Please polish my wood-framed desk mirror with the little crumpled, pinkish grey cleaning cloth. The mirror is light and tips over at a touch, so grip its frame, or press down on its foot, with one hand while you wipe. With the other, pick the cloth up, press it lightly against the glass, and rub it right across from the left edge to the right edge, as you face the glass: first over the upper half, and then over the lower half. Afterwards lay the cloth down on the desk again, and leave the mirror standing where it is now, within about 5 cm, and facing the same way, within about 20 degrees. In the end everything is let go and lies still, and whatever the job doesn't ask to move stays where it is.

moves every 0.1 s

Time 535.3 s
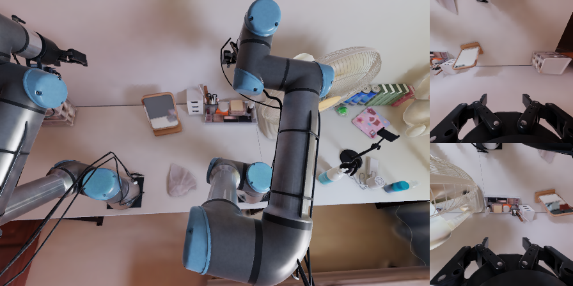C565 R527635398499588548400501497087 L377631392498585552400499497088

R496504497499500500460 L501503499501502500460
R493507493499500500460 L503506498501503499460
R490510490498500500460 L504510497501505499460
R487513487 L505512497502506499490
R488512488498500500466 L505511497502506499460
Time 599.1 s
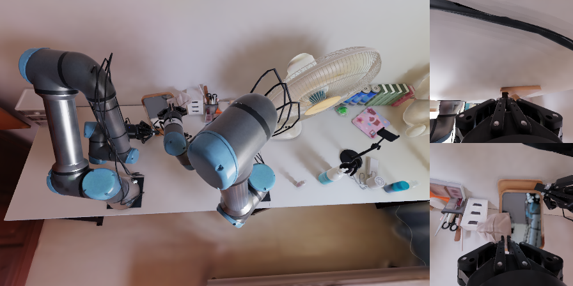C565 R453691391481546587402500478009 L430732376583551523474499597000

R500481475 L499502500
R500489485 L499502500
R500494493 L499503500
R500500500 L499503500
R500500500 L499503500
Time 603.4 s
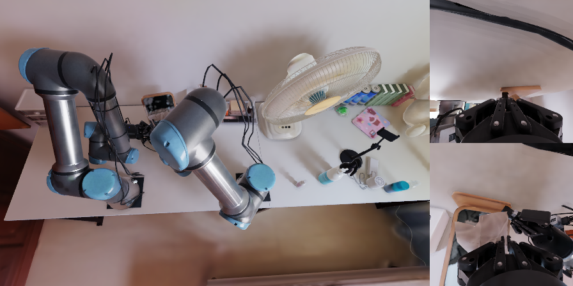C565 R425713383455546577413500450009 L430732376583551523474499597000

R500502504 L500503500
R500501503 L499502500
R500502504 L499502500
R500500500 L499503500
L499503500
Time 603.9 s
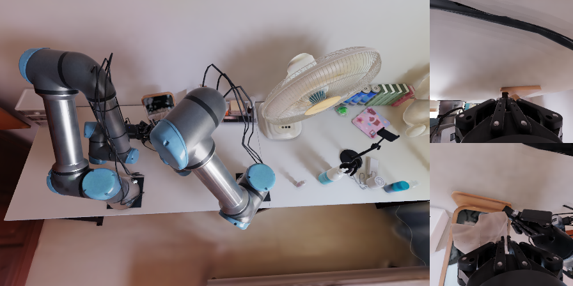C565 R425713383455546577414500450009 L430732376583551523474499597000

L499503500
R501500498 L499503500
R501499497 L499503500
R501499497 L499503500
R501499497 L499503500
R501498498 L499503500
R500499498 L499502500
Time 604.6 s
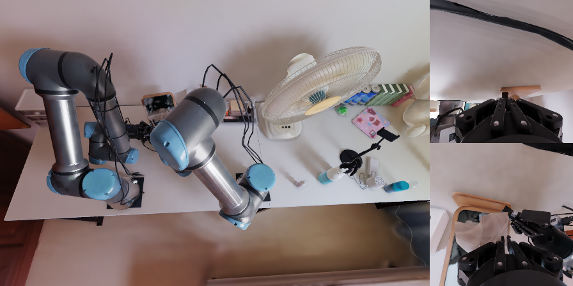C565 R425713383456546577413500450009 L430732376583551523474499597000

R500499499 L499502500
L499502500
L499503500
L499503500
L500503500
L500502500
L499502500
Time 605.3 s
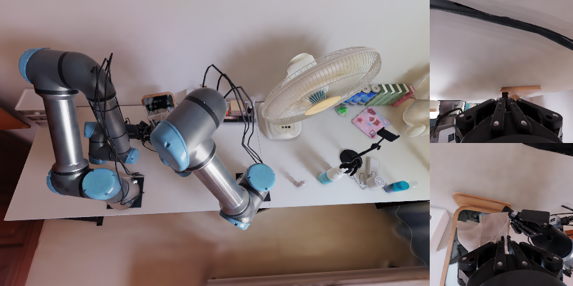C565 R425713383456546577413500450009 L430732376583551523474499597000

L499502500
L499503500
R500500501 L499503500
R504501502500501500490 L499503500
R507501502500502500490 L499502500
R513501503500504500490 L499502500
R519502504500506500490 L499502500
R520502505500506500490 L499503500
R522502505500507500490 L499503500
R523502505500507500490 L500503500
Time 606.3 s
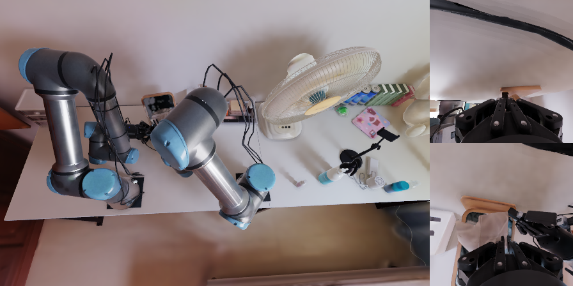C565 R430713384460546579411500454009 L430732376583551523474499597000

R524502505500508500490 L500502500
R520501504500506500490 L499502500
R520501504500506500490 L499502500
R521500504500506500490 L499503500
R523501505500507500490 L499503500
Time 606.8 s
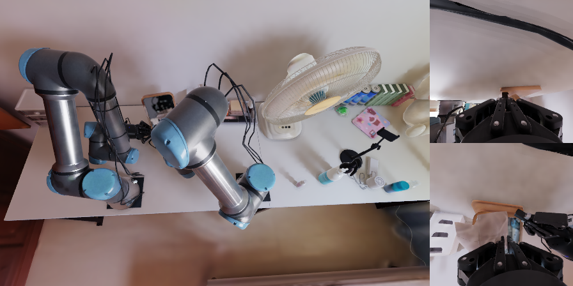C565 R436714385465546582408500460009 L430732376583551523474499597000

R519500504500506500490 L499503500
R520500504500506500490 L499503500
R520500504500506500490 L499502500
R522501504500507500490 L499502500
R519501504500506501490 L499502500
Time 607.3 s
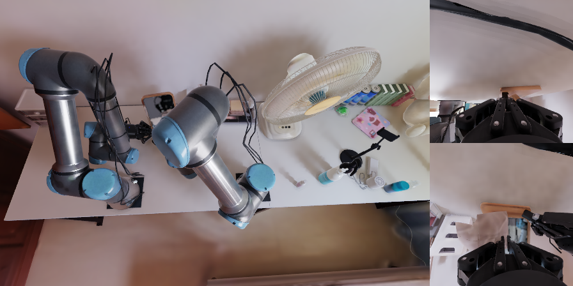C565 R442714386470546584406500466009 L430732376583551523474499597000

R520501504500506501490 L499503500
R521501504500507500490 L500503500
R523501504500507500490 L500503500
R519501504500506500490 L499502500
R519501504500506500490 L499502500
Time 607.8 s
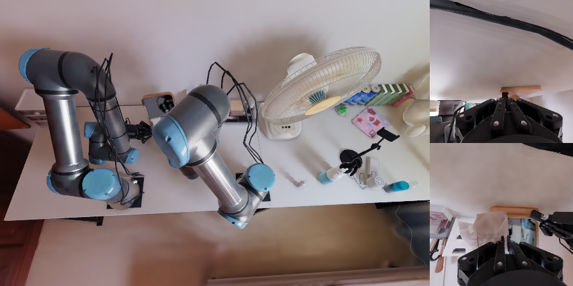C565 R448714387476546585404500473009 L430732376583551523474499597000

R520501504501506500490 L499502500
R517501503501505500490 L499503500
R516501503500505500490 L499503500
R514502503500504500490 L499503500
R511502502500503500490 L500503500
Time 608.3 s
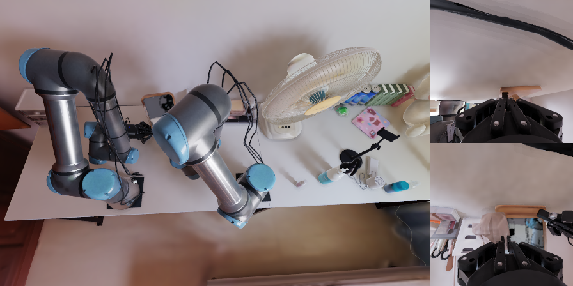C565 R453714388480545587403500477009 L430732376583551523474499597000

R507501501 L500502500
R506497496 L499502500
R505493491 L499502500
R508485481 L499503500
R511477473 L499503500
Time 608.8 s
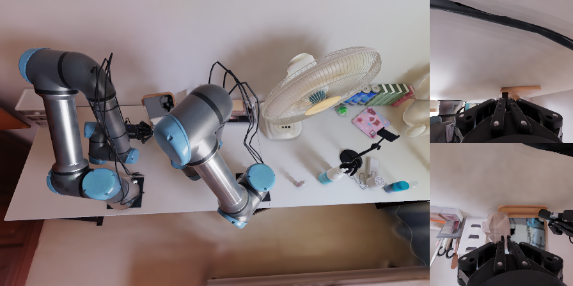C565 R455713386481545587402500479009 L430732376583551523474499597000

R516471466494501494490 L499503500
R521467462489501487490 L499502500
R525467460484501481490 L499502500
R529467460481501477490 L499502500
R532469461479501475490 L499503500
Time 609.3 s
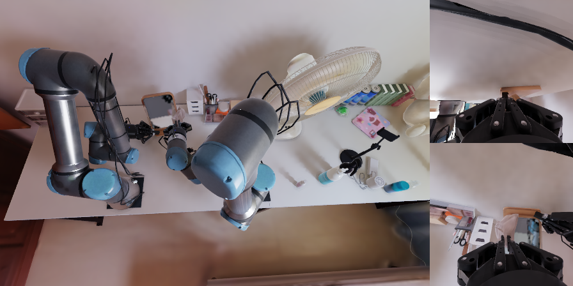C565 R460704376489557581403510479009 L430732376583551523474499597000

R534470462478501475490 L499503500
R535470465478501474490 L499503500
R535471466477501474490 L500502500
R534473469477501473490 L500502500
R533475471477502473490 L499502500
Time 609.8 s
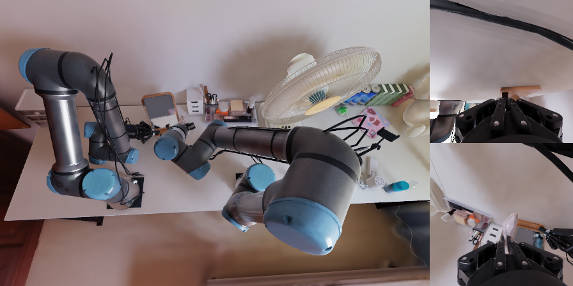C565 R470696366507575566408530475009 L430732376583551523474499597000

R531478475477502473490 L499502500
R529480478477502474490 L499503500
R527483481478502474490 L499503500
R526484483478501474490 L499503500
R519488487483501480490 L499502500
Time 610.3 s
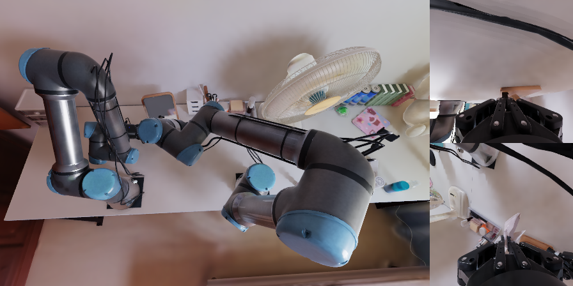C565 R478691360530583546418547467009 L430732376583551523474499597000

R513493492488500486490 L500502500
R508496495493500492490 L499502500
R504499498497500496490 L499503500
R500500500500500500490 L499503500
R500500500500500500490 L499503500
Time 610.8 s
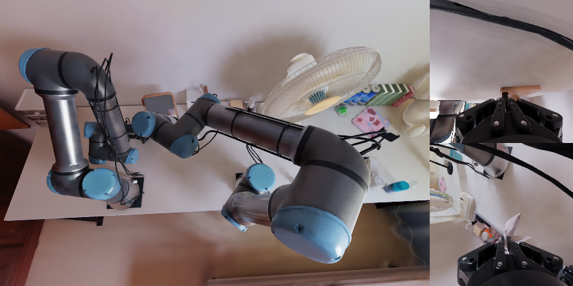C565 R480689358537584540423552464009 L430732376583551523474499597000

L499503500
L499502500
L500502500
L500502500
L500503500
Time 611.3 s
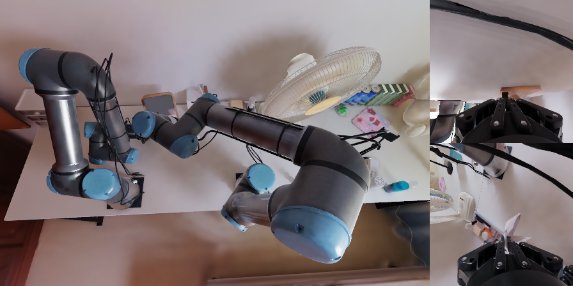C565 R480689358537584540423552464009 L430732376583551523474499597000

L499503500
L499502500
L499502500
L499503500
L499503500
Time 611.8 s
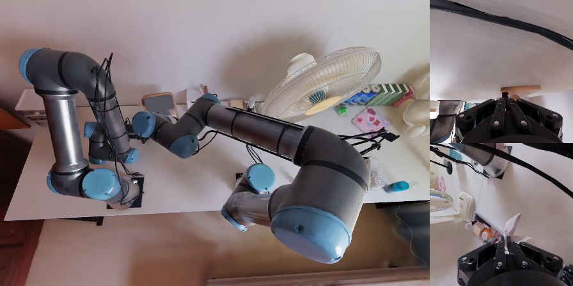C565 R480689358537584540423552464009 L430732376583551523474499597000

L499503500
L499502500
L499502500
L499502500
L499503500
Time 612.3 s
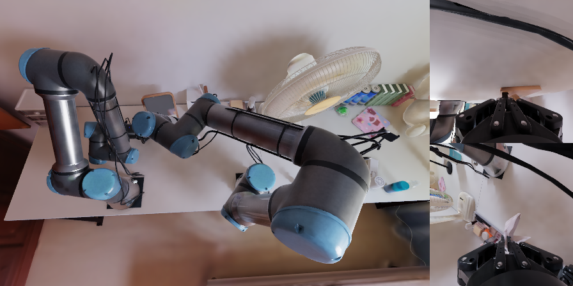C565 R480689358537584540423552464009 L430732376583551523474499597000

L499503500
L499503500
L499502500
L499502500
L499502500
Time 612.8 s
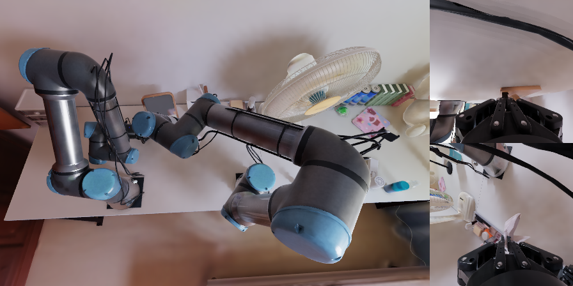C565 R480689358537584540423552464009 L430732376583551523474499597000

L499503500
L499503500
L499503500
L500502500
L499502500
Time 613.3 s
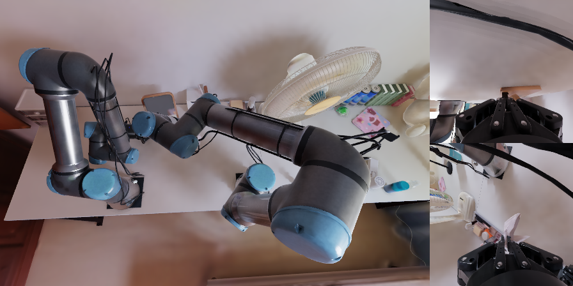C565 R480689358537584540423552464009 L430732376583551523474499597000

L499502500
L499503500
L499503500
L499503500
L499502500
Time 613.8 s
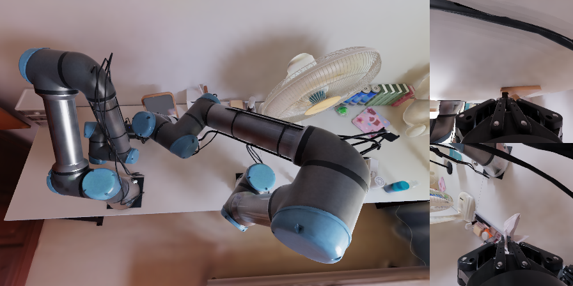C565 R480689358537584540423552464009 L430732376583551523474499597000

L499502500
L499502500
L499503500
L499503500
L500503500
L500502500
L499502500
L499502500
L499503500
L499503500
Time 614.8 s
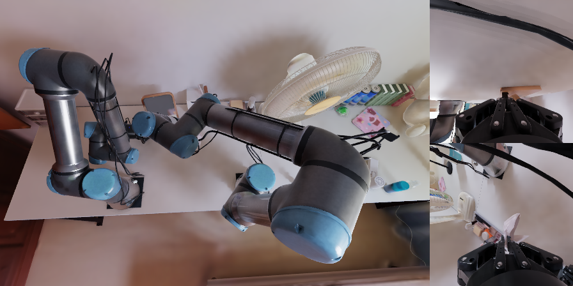C565 R480689358537584540423552464009 L430732376583551523474499597000

L499503500
L499502500
L499502500
L500502500
L499503500
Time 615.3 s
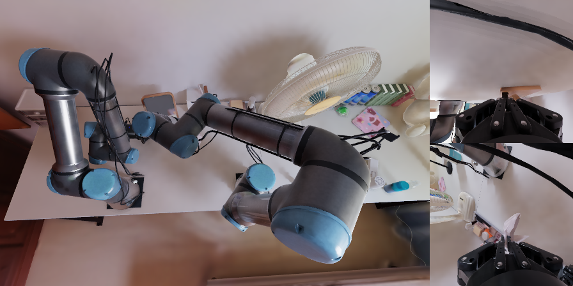C565 R480689358537584540423552464009 L430732376583551523474499597000

L499503500
L499503500
L499502500
L499502500
L499502500
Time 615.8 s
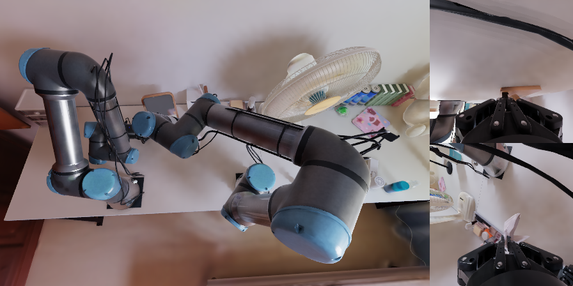C565 R480689358537584540423552464009 L430732376583551523474499597000

R494507498499500499490 L500503500
R478526492497500497490 L500503500
R458552481494500495490 L499503500
R441581468491500492490 L499502500
R434601455490501489490 L499502500
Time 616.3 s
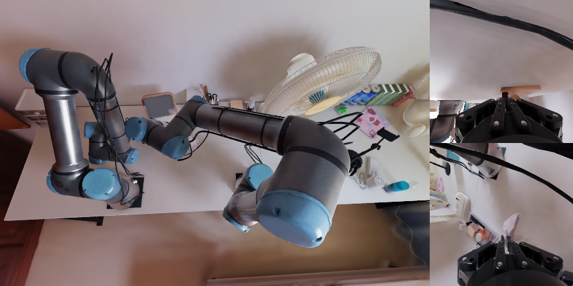C565 R472699355540584536424553461009 L430732376583551523474499597000

R448585461492501491490 L499502500
R456585458493501490490 L499503500
R469569464495500492490 L499503500
R480550473497500494490 L499503500
R488532482498500496490 L499502500
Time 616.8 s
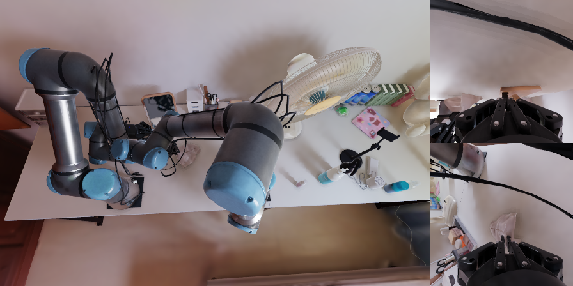C565 R459723344548582530429557458009 L430732376583551523474499597000

R494517490 L499502500
R497509494 L499502500
R499504497 L499503500
R499502498 L499503500
L500503500
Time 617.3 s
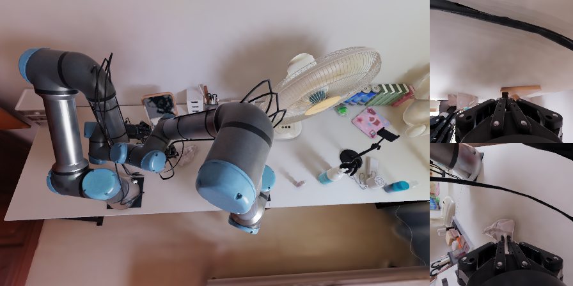C565 R458726342549582530430557458009 L430732376583551523474499597000

L500502500
L499502500
L499502500
L499503500
L499503500
L499503500
L499503500
R500500500500500500536 L499500500
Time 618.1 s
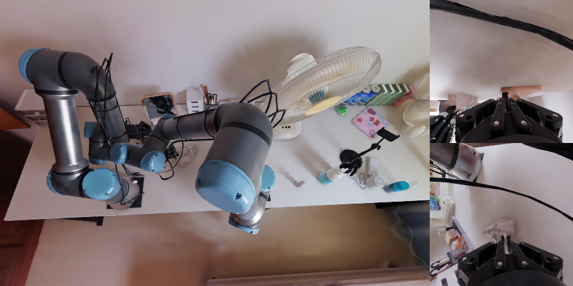C565 R458726342549582529430558458009 L430732376583551523474499597000

R500500500500500500536 L499497500
R499498500500500500536 L499493499
R498496499500500500537 L498488499
R493488496500500500527 L493479497
R489481493500500500513 L487473495
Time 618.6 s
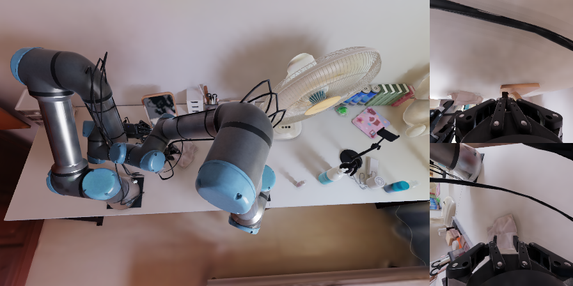C565 R457725342550582529430558458046 L429730376582552523474500597000

R483469489 L478469495
R479459487 L471467495
R483459489 L471472497
R488462492 L474477498
R494467495 L478483500
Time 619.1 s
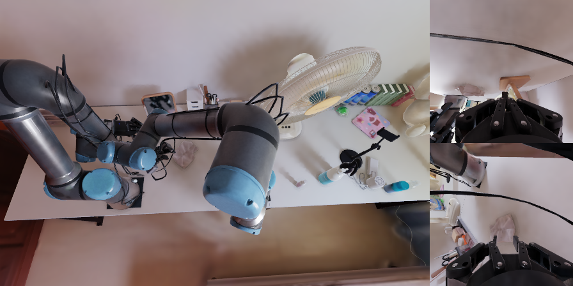C565 R452715339550582529430558458046 L422721375582552522474500597000

R497472497 L481486501
R499476498 L484489502
R500479498 L486490502
R500482498 L488491502
R502484499 L490492502
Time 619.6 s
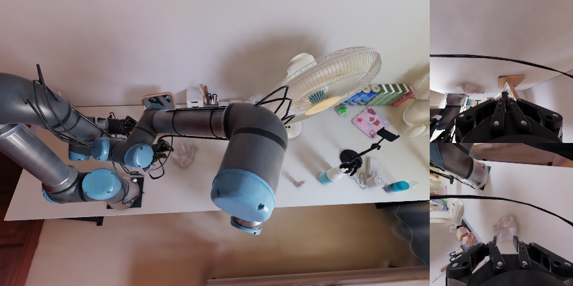C565 R452707338550582529430558458046 L417718375582552523474500597000

R503485500 L491493502
R503487500 L493494502
R504488501 L494495502
R504489501 L495496502
R504490501 L495496502
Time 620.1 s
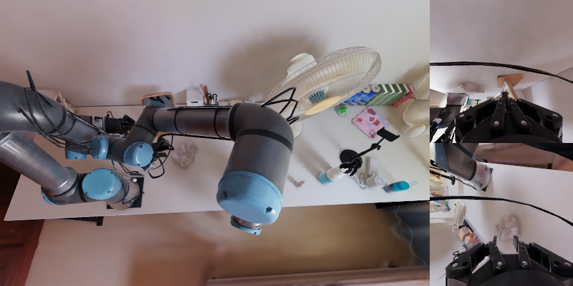C565 R453704338550582529430558458046 L415717376582552522474500597000

R503491501 L496496502
R503492501 L496496502
R502493502 L497497502
R502494502 L497497502
R502494502 L497497502
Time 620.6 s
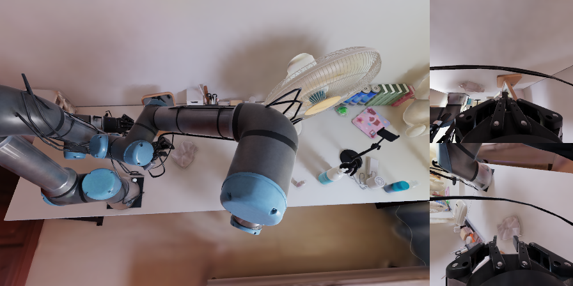C565 R454702338550582529430558458046 L414716376582552522474500597000

R502495501 L497497501
R502495501 L498497501
R502495501 L498497501
R502495501 L498498501
R502495501 L498498502
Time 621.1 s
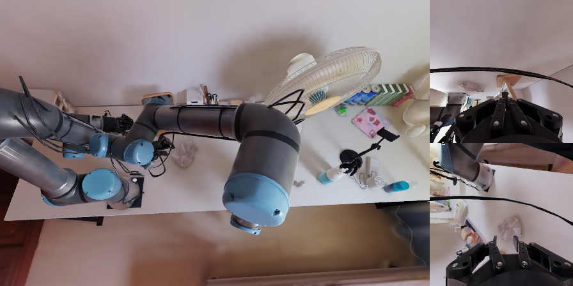C565 R455700338550582529430558458046 L413716376582552522474500597000

R501496501 L498498502
R501496501 L498498502
R501496501 L498497501
R501496501 L498497501
R502495501 L498497501
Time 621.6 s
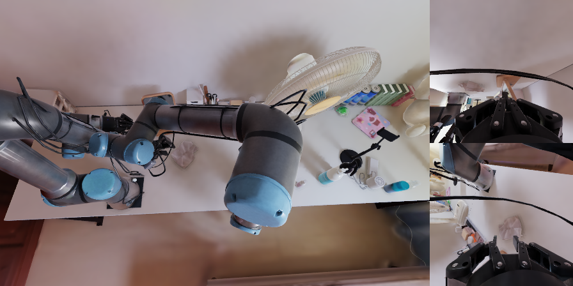C565 R455699338550582529430558458046 L412715376582552522474500597000

R501496501 L498498501
R501497501 L499498501
R501498501
hold
hold
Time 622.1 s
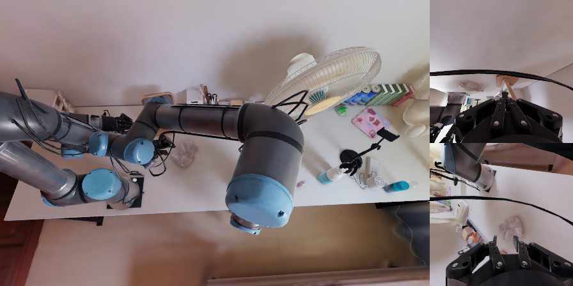C565 R455698339550582529430558458046 L412715376582552523474500597000

hold
hold
hold
hold
hold
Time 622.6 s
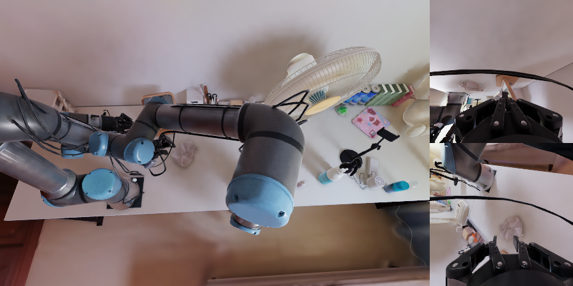C565 R455698339550582529430558458046 L412715376583552523474499597000

hold
hold
hold
hold
hold
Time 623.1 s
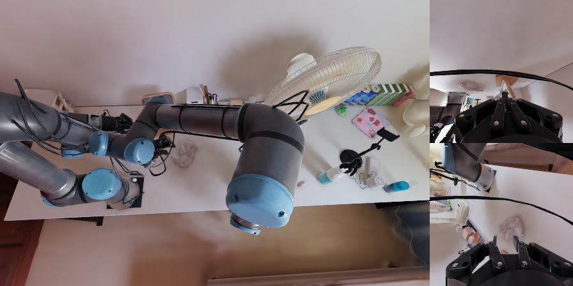C565 R455698339550582529430558458046 L412714376583552523474499597000

done
